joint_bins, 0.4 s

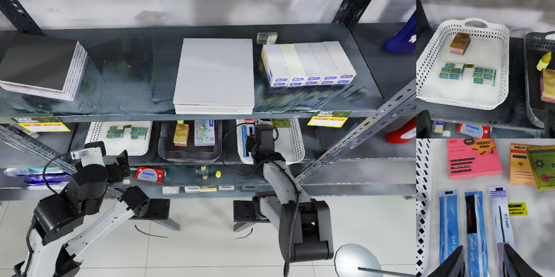R joints 6 59 20 -5 9 6, 286 -226 457, 72 -7 -69, -7 -100 3, 31. L joints -41 10 53 -80 -42 -29, 119 277 640, 89 11 -45, 15 -99 4, 89. Camera -125 -44 1241, 46 3 -89, 3 -100 -2

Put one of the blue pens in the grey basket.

124 137 124 137 124 125 81 128 128 128 128 128 128 230
